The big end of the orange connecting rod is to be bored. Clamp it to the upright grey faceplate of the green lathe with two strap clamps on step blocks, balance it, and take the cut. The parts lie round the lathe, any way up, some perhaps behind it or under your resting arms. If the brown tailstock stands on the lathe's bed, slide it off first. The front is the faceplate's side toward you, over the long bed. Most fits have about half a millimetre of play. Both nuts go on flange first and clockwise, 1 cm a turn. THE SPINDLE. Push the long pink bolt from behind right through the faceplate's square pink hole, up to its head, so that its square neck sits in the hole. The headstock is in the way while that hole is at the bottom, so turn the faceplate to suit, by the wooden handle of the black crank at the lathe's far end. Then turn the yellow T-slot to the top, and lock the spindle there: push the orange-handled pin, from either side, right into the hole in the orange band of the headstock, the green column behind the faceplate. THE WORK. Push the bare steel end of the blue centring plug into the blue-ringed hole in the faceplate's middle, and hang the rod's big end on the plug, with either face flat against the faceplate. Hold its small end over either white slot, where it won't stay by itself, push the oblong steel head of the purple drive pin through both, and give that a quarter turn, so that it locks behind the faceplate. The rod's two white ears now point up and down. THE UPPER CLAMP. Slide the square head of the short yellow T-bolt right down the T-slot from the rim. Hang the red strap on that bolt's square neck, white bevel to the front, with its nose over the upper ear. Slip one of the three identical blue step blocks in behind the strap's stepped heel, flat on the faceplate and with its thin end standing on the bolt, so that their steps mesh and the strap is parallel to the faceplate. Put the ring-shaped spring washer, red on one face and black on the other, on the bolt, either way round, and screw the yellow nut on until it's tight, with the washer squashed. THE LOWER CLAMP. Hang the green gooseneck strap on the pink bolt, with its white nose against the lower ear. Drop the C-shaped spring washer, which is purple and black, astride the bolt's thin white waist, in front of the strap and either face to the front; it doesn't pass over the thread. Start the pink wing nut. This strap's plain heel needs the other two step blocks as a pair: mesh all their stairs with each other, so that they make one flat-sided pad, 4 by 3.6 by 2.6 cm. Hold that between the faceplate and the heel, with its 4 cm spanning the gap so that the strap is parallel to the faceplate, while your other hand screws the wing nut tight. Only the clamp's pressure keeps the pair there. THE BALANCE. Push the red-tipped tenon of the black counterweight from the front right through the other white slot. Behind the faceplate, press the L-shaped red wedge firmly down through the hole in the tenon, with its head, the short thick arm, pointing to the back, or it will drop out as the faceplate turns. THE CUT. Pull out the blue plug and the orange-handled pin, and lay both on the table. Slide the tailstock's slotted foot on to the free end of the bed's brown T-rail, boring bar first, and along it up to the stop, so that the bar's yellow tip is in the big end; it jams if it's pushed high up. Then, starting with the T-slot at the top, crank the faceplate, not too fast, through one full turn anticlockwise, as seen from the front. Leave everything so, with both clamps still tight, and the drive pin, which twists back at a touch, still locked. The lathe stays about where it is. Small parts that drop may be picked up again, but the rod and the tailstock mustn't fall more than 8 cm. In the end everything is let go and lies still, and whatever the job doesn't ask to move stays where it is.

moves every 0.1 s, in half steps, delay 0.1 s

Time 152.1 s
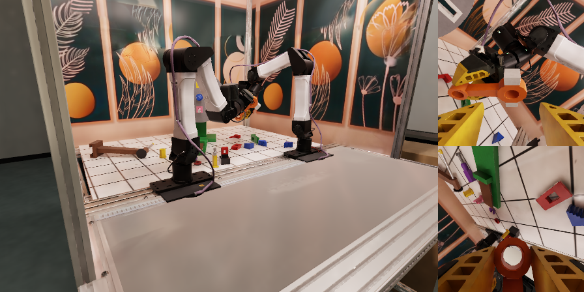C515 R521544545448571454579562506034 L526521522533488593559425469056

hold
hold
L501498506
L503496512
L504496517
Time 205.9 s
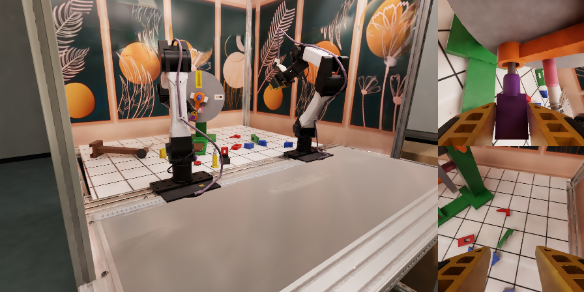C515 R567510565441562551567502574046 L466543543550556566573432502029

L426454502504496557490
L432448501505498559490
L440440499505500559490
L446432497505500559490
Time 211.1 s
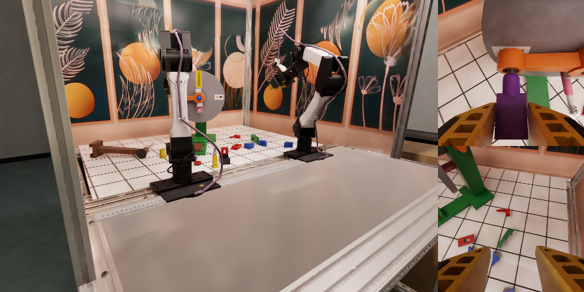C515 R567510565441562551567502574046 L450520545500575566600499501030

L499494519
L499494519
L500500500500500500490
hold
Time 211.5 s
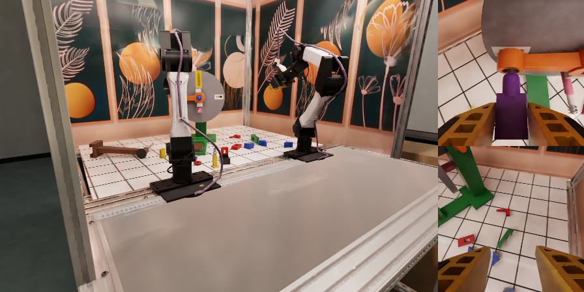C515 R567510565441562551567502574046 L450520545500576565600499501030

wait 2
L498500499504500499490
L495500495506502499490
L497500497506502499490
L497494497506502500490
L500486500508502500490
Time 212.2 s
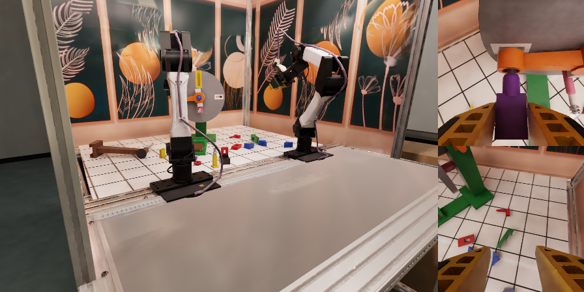C515 R567510565441562551567502574046 L450522545500576565600498501030

L500484500508502500490
L500484498508502500490
L500484500506502500490
L500484498508502500490
L500484498508502500490
L500484500506502500490
L502484500506502500490
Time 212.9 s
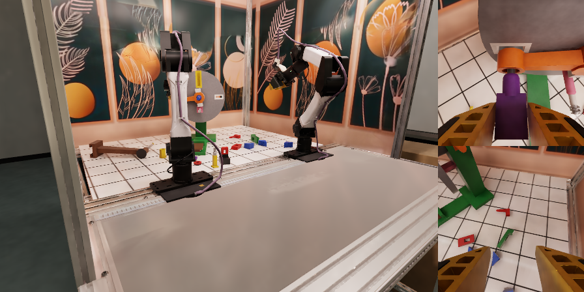C515 R567510565441562551567502574046 L450522545500576565600498501030

L502484500506502500490
L502484500506502500490
L500486500
L500488500
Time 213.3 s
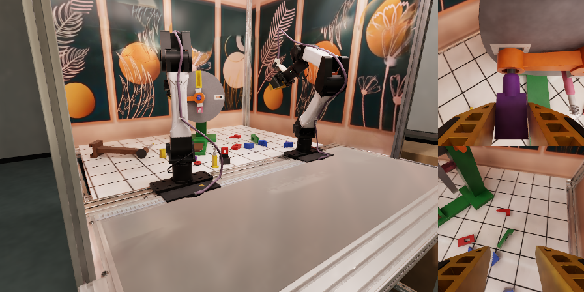C515 R567510565441562551567502574046 L450521545500575566600499501030

L502494500
hold
L503504495
L502506493
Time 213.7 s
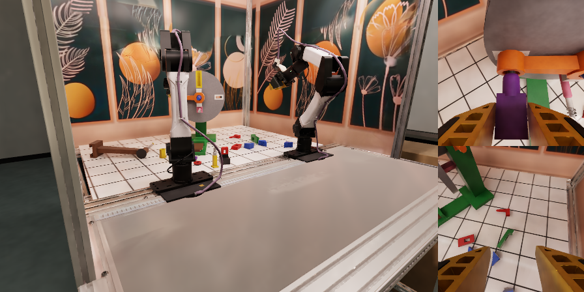C515 R567510565441562551567502574046 L449519546500573568600499501030

L502506493
L503506495
L503504495
L501504496
L503506495
L503504495
L501506496
L501504496
L501504496
L501504496
L501504496
L502502501500502502490
L501498506503502503490
L502496508505502503490
L502496514
L501496518
L502496524
L500496525
L500496531
L497496536
L496496542
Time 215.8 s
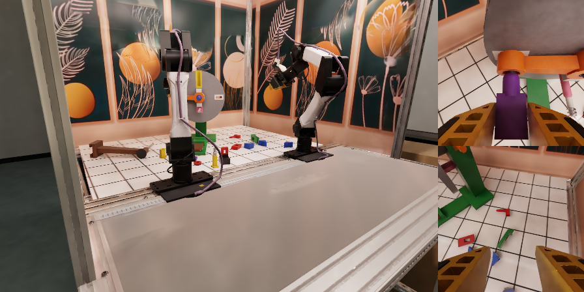C515 R567510565441562551567502574046 L449519546500573568600499500030

L496498542
L497500546
L498500548505498503490
L497500554507498502490
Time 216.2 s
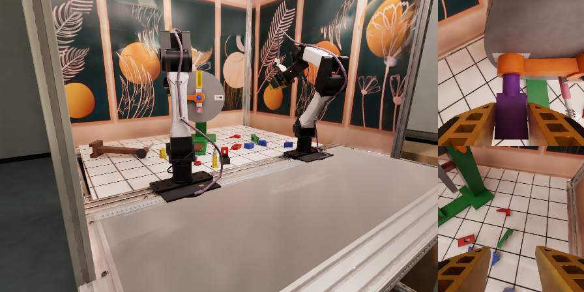C515 R567510565441562551567502574046 L449519546501574568600499500030

L497500554507498504490
L497502554509498504490
L497502554509498504490
L497502554511498503490
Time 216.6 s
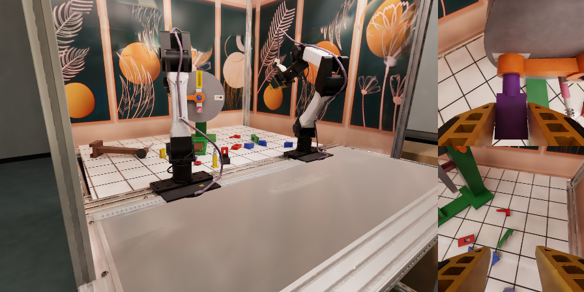C515 R567510565441562551567502574046 L449519546501575566600498500030

L497502554511498503490
L497502554512498505490
L497502554512498505490
L497502554512498505490
L497502554512498505490
L499508527516498506490
L499514504518498506490
L499514496520498507490
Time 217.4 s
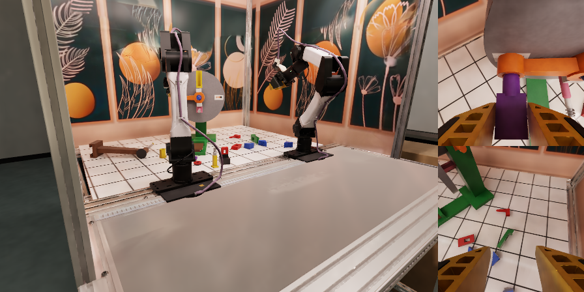C515 R567510565441562551567502574046 L449520546501574567600499500030

L500510498524500506490
L498510507528500503490
L498506517533500502490
L500496525536502503490
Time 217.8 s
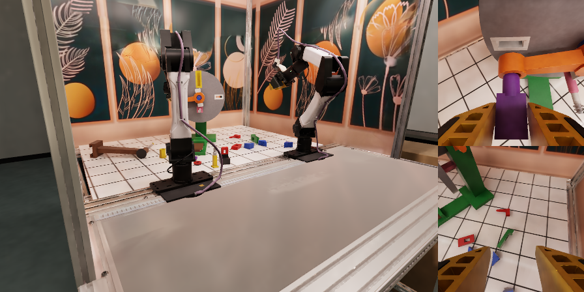C515 R567510565441562551567502574046 L450524543499568573600501501030

L504478532533502502490
L506462538530504503490
L506454540527502501490
L503460536523500502490
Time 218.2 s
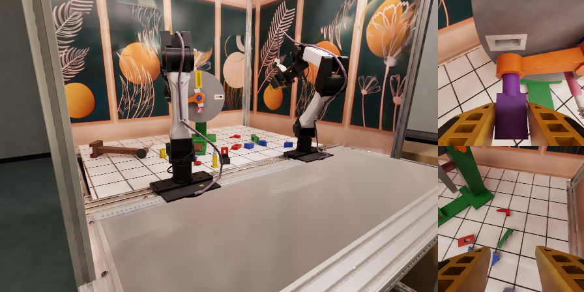C515 R567510565441562551567502574046 L450526544500561579600501499030

L500462531513500501490
L498458532505498503490
L498454533497498503490
L499458535488498501490
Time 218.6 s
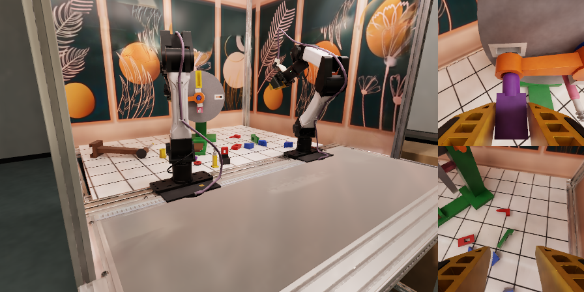C515 R567510565441562551567502574046 L450522545499561579600502499030

L499476537482498501490
L499482544482498503490
L499488544491498504490
L499492544500500506490
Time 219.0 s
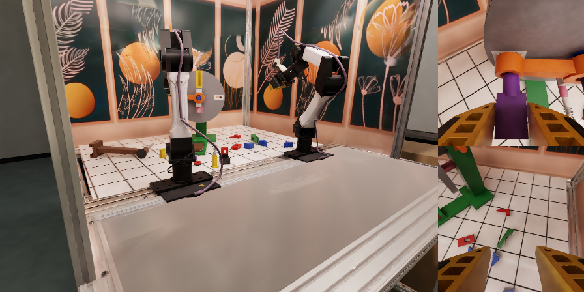C515 R567510565441562551567502574046 L450518545501571571600499500030

L499496544506500509490
L499496544508500508490
L499496544510500508490
L499496544510500508490
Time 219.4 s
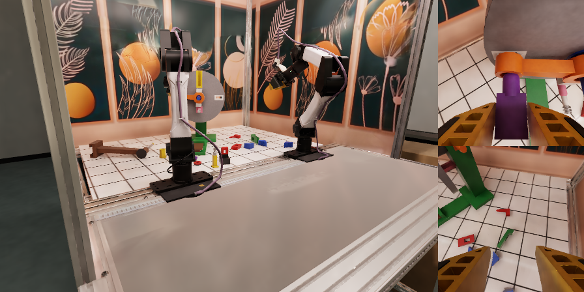C515 R567510565441562551567502574046 L450518545501573569600499500030

L499496544510500506490
L499496544510500506490
L499496544510500506490
L499496544512500505490
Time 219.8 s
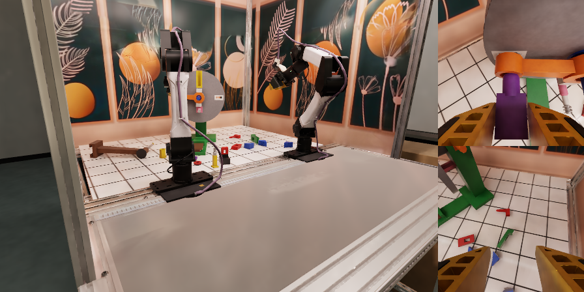C515 R567510565441562551567502574046 L450518545500573568600500500030

L499496544512500505490
L499496544512500505490
L496500532507500504490
L494500524505498505490
L494504518503498503490
L493504512
L491506506499498504490
L493506506
L494508501
L494508500
L494510500
L494512500
L496514499
L494516500
L496516499
L496512501
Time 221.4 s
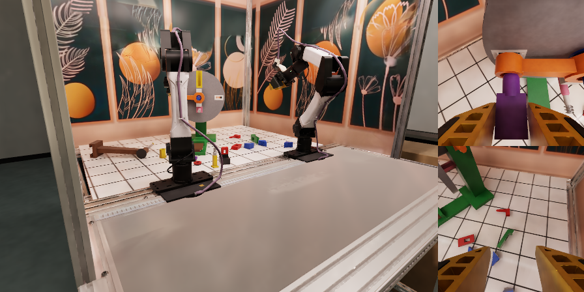C515 R567510565441562551567502574046 L450518545500573568600501500030

L496510499
L496510499
L496510499
L498508499
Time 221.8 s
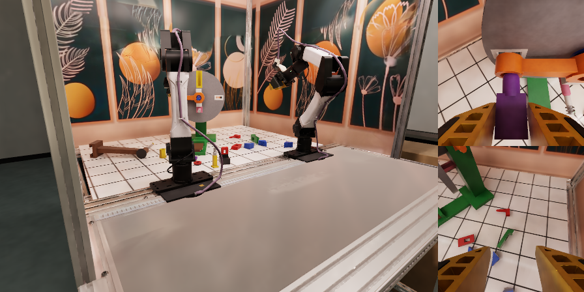C515 R567510565441562551567502574046 L450519545500573568600501500030

L498502499
hold
hold
hold
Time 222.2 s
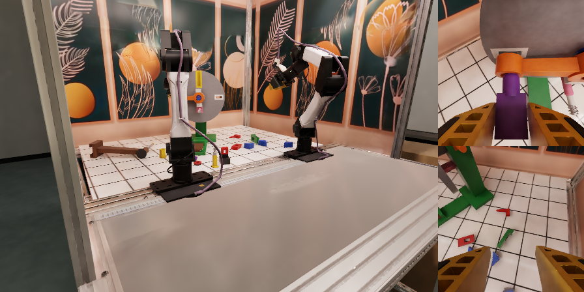C515 R567510565441562551567502574046 L450520545499573568600501500030

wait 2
L498498499499500496490
L498498499
L496496499
L494496500
L496496501
L499496502
L499496504
L500496506
L498496509
L497496511
L497498511
L497498511
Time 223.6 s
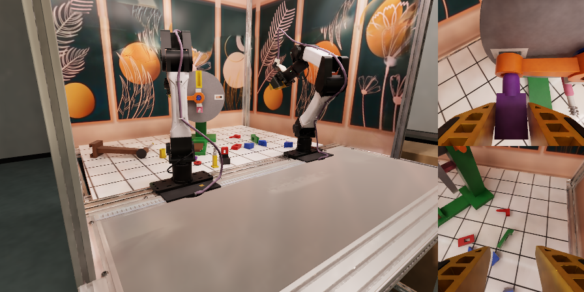C515 R567510565441562551567502574046 L450520545499573568600502500030

L496500509
L496500509
L496500509
L497500511
L496502509
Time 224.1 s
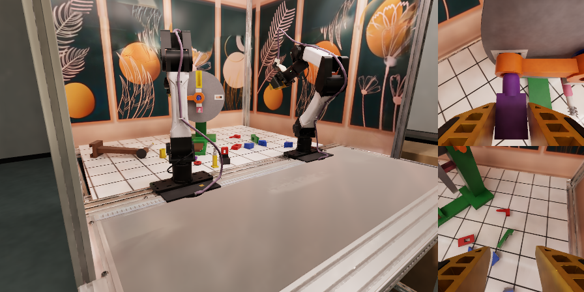C515 R567510565441562551567502574046 L450519545499573568600502500030

L498504509
L500506506
L501504506
L500504506
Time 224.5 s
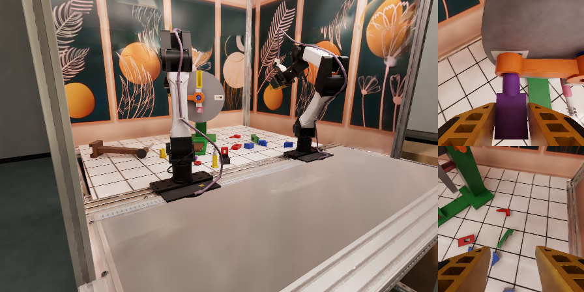C515 R567510565441562551567502574046 L450519546499574568600502500030

L501502506
L501502506
L501504506
L501502506
L501500506
L501500506
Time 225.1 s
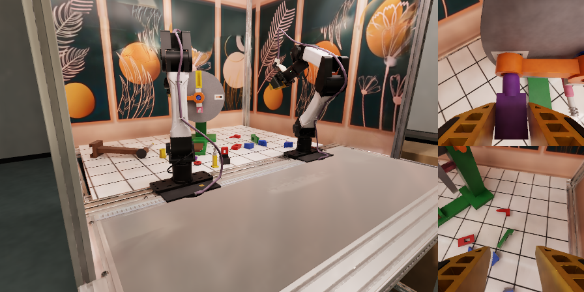C515 R567510565441562551567502574046 L450520546499574567600501500030

R472506497504498499488 L501500504
R442512492505494497488 L501500504
R449510494505498497493 L501500506
R452504504509508502488 L501500506
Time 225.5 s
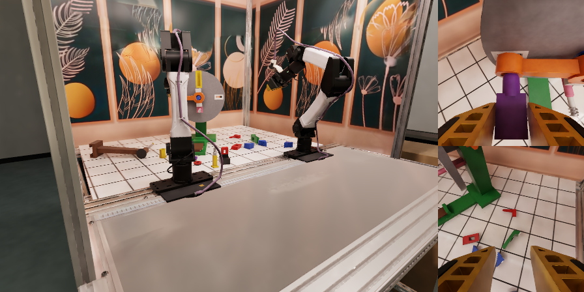C515 R558512560437564544558501581035 L450520546499574567600501500030

R450498515514518507488 L501500506
R438498508515514509493 L501498504
R434490507516518514487 L501498504
R433482513516524521488 L501498504
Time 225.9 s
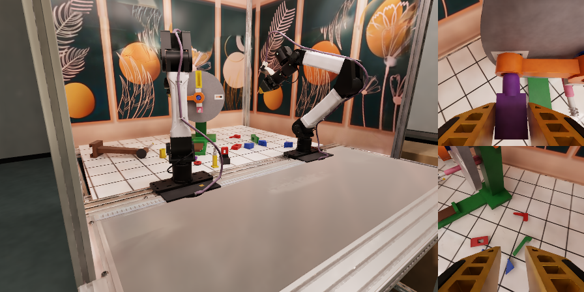C515 R550514557436562544556499583021 L450520546499574567600501500030

R428480510517524525493 L501498506
R426478509515526525488 L501498506
R424478509513528526488 L501498506
R420478508511528526500 L501498504
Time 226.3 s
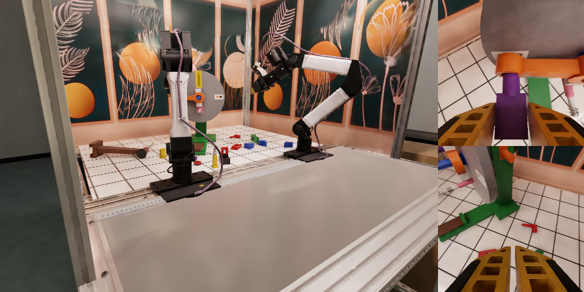C515 R537514553432555548556499583001 L450520546499574567600501500030

R418486509512530524500 L501498504
R419488506512528524500 L501498506
R419488504512528524500 L501498506
R420482504515526525500 L501498504
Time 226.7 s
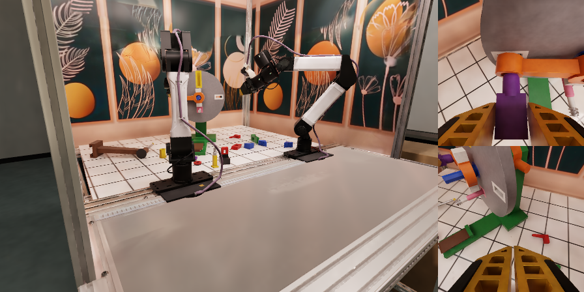C515 R523516549432551552560498580000 L450520546499574567600501500030

R418482500515524525500 L501498504
R417482499514522523500 L501498506
R418480494513520526500 L501498506
R415474491513518528500 L501498504
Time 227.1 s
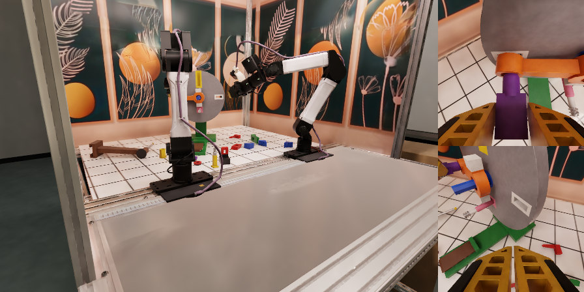C515 R509519546432546557563496578000 L450520546499574567600501500030

R414464487514516531500 L501498504
R410460488513514534500 L501498506
R411460490511514534500 L501498506
R418462494510514532500 L501498506
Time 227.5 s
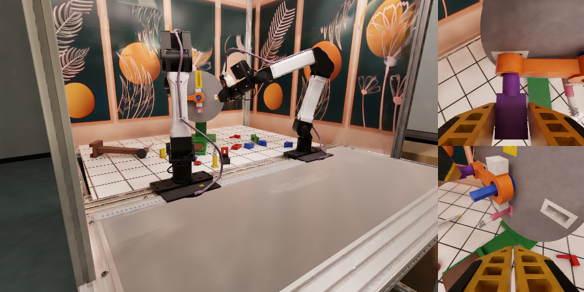C515 R496522542431540561564495577000 L450520546499574567600501500030

R440460499507512529500 L501498504
R454462512506512525500 L501498504
R461462524505510521500 L501498504
R462468530504510517500 L501498506
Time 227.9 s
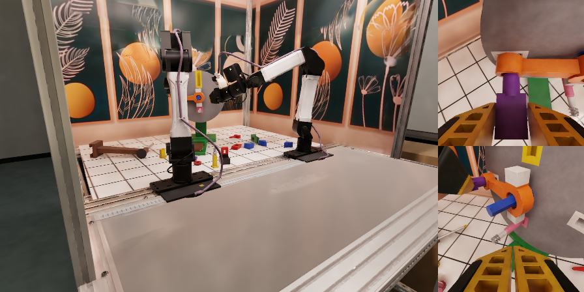C515 R487522541429533562565498576000 L450520546499574567600501500030

R470474528505510513500 L501498506
R477478531505508511500 L501498506
R478478528504506509500 L501498506
R478478528504506509500 L501498504
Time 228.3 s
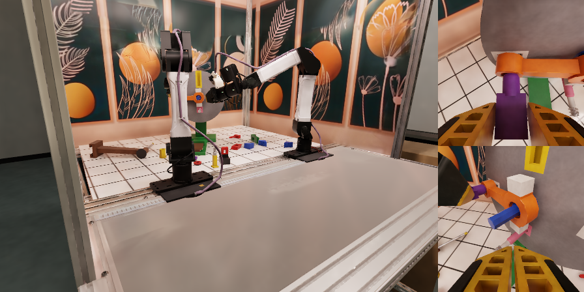C515 R483522543429531564567500574000 L450520546499574567600501500030

R476480527504504507500 L501498504
R475482523504502507500 L501498504
R477484522504502507500 L501498506
R480482518504502507500 L501498506
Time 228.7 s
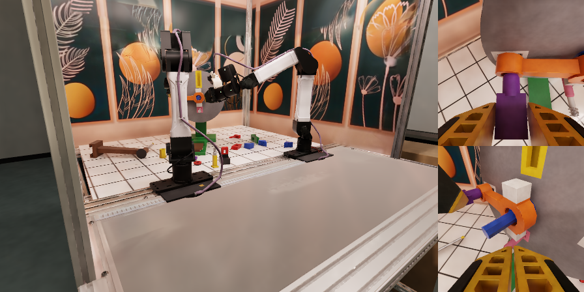C515 R481522546430530565568500573000 L450520546499574567600501500030

R483482515502502508500 L501498506
R484480510502502508500 L501498504
R486480510502502508500 L501498504
R488482511502502508500 L501498506
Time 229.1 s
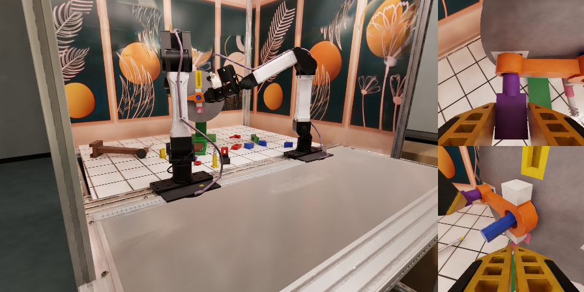C515 R481522547430530565568500573000 L450520546499574567600501500030

R488482511501502506500 L501498506
R490486509503502505500 L501498506
R493488506 L501498504
R499496502 L501498504
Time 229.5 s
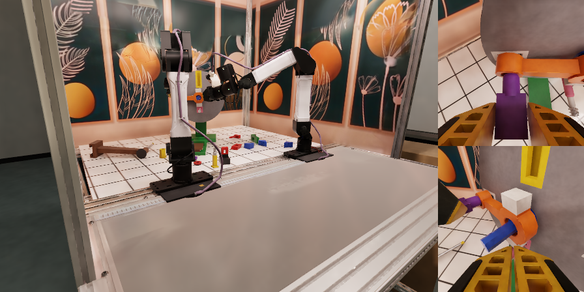C515 R479520548429528565568501573000 L450520546499574567600501500030

L501498506
L501498506
L501498504
L501498504
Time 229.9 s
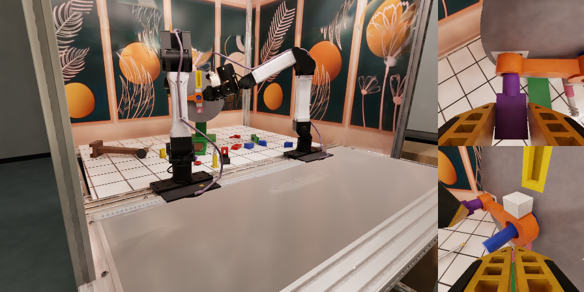C515 R479519548429526565568501573000 L450520546499574567600501500030

L501498506
L501498506
L501498504
R501504506 L501498504
R499504513500502498500 L501498504
R498504517 L501498506
R498504515 L501498506
R495500512 L503498505
R496496509500500498500 L501498504
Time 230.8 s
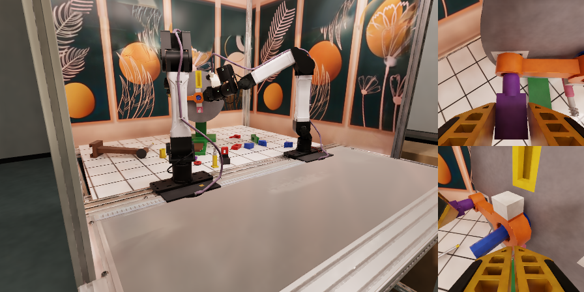C515 R480520551431527567570501571000 L450520546499574567600501500030

R497496511 L501498504
R497496513500500500500 L501498504
R499494519500502500500 L501498506
R500494523 L501498504
R503494528500504500500 L501498504
R500500500500500500500 L501498504
L501498504
L501498504
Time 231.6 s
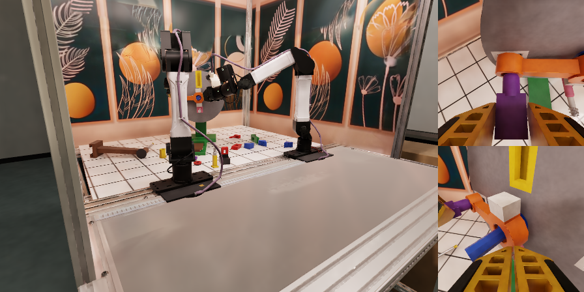C515 R480520552431527568570500571000 L450520546499574567600501500030

L501498504
R504500507500504500500 L501498504
R509500512502506500500 L501498504
R513500517501510498500 L501498504
R516502521503512497500 L501498504
R521502526503514497500 L501498504
R521502526503514497500 L501498504
R524500531503518497500 L501498504
R528500536505520497500 L501498504
R528500538505520497500 L501498504
R528498538505520497500 L501498504
R527498541503520497500 L501498506
R527498543504520499500 L501498504
R526496547504520499500 L501498504
R527496549504520499500 L501498504
R527496551504520499500 L501498504
R526496551504520499500 L501498506
R524496552504520499500 L503498505
R522494554504518501500 L501498504
R522494554504518501500 L501498504
R520494553502516501500 L499498504
R520494553502516501500 L501498504
R520494553502516501500 L501498504
R520494553502516501500 L501498504
R520494553502516501500 L501498504
R520494553502516501500 L501498504
R520494553502516501500 L501498504
R520496553502516501500 L501498504
R520494553502516501500 L501498504
R520494553502516501500 L501498504
R513496536500510502500 L501498504
R508496523499506502500 L501498504
R505496513499502502500 L501498504
R504498507497500503500 L501498504
R502498501497498503500 L501498504
R502498501 L501498504
R500496498 L501498504
R498496492 L501498504
R496496493 L501498504
R494496491 L499498504
R493496496 L501498504
R489496499 L501498504
R490496501 L501498504
R490496501 L499498504
R490496501 L501498504
R490496501 L501498504
R490496501 L501498504
R490494501 L501498504
R490496501 L501498504
R490496501 L501498504
R490494501 L499498504
R490494501 L501498504
R493494496 L501498504
R493492489 L501498504
R496492485 L499498504
R497492482 L501498504
R499492480 L501498504
R502490477 L501498504
R502490477 L501498504
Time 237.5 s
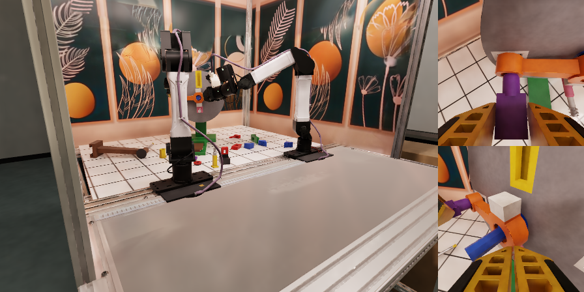C515 R480520552431527568570499571000 L450520546499574567600501500030

R503490481 L501498504
R505492486 L501498504
R505490488 L499498504
R505492488 L499498504
R505492488 L501498504
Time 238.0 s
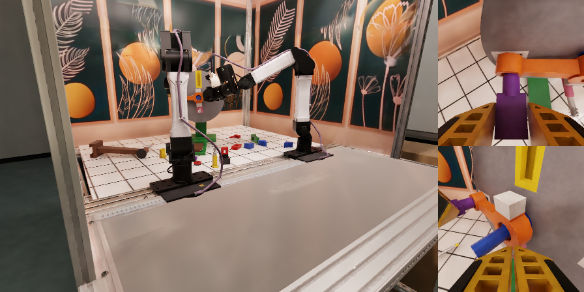C515 R479520551431527567569499572000 L450520546499574567600501500030

R503492489 L501498504
R504492493 L501498504
R503492497 L501498504
R504494501 L501498504
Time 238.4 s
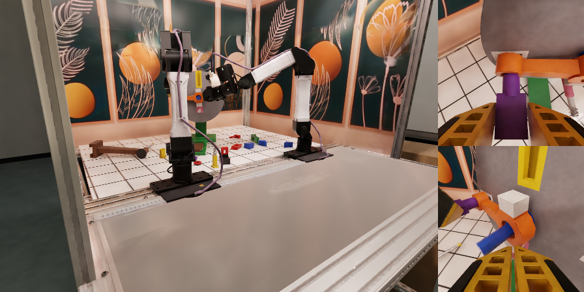C515 R479520549431527567570500572000 L450520546499574567600501500030

R504494501 L501498504
R504492499 L501498504
R502492500 L501498504
R500494500 L501498504
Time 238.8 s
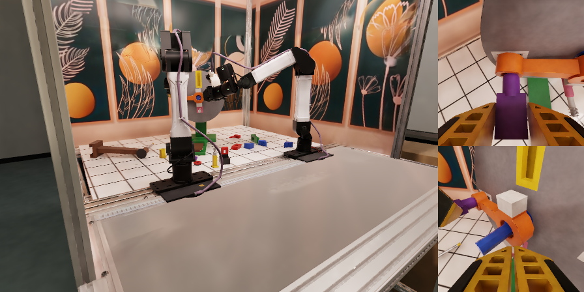C515 R480520549431528567570500571000 L450520546499574567600501500030

L499498504
L499498504
L499498504
R495502505 L501498504
R492504508500498500500 L501498504
R490504511 L501498504
R489506513 L501498504
